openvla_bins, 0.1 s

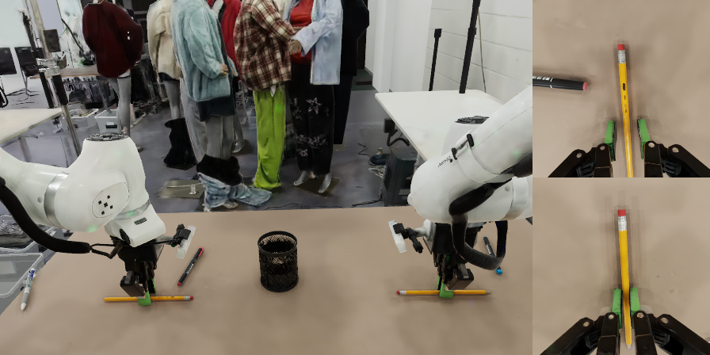R 351 218 750, 5 91 42, 4 -42 90, 6. L -246 241 787, 6 90 43, -4 43 -90, 23. Camera 555, -6 -90 -43

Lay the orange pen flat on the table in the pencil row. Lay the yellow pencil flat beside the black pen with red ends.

128 129 128 128 128 128 81 128 123 126 128 128 128 78
